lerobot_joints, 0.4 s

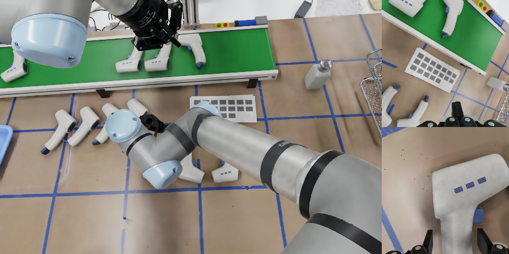R joints 132 -55 94 -129 -91 61, 404 157 24, 0 1 -100, -34 -94 0, 57. L joints -100 -99 -83 -71 69 -43, 580 33 387, 20 -41 -89, 45 -77 45, 1. Camera 178 -13 815, 40 4 -91, -3 -100 -5
{"right_j1.pos": 131.5, "right_j2.pos": -54.9, "right_j3.pos": 93.5, "right_j4.pos": -129.4, "right_j5.pos": -91.2, "right_j6.pos": 61.2, "right_grip.pos": 65, "left_j1.pos": -100.3, "left_j2.pos": -99.4, "left_j3.pos": -82.6, "left_j4.pos": -71.3, "left_j5.pos": 68.5, "left_j6.pos": -43.4, "left_grip.pos": 1}

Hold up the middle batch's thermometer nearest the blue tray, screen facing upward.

{"right_j1.pos": 131.4, "right_j2.pos": -54.4, "right_j3.pos": 94.0, "right_j4.pos": -130.2, "right_j5.pos": -91.2, "right_j6.pos": 61.1, "right_grip.pos": 64, "left_j1.pos": -100.3, "left_j2.pos": -99.4, "left_j3.pos": -82.6, "left_j4.pos": -71.3, "left_j5.pos": 68.5, "left_j6.pos": -43.4, "left_grip.pos": 0}
